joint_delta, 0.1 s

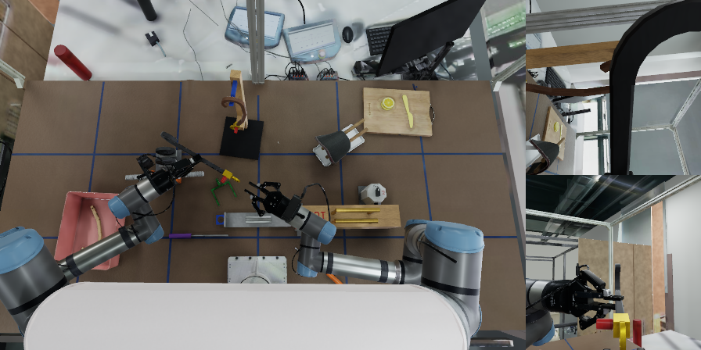R joints 13 -64 103 6 67 7, 354 16 401, 51 86 9, 86 -51 0, 26. L joints -36 -97 -109 -188 -83 -109, 455 196 420, 56 -83 -3, -5 -7 100, 14. Camera 146 -32 1460, 23 0 -97, -1 -100 0

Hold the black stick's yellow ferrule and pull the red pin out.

R502508488511500497501 L500499501499501500486
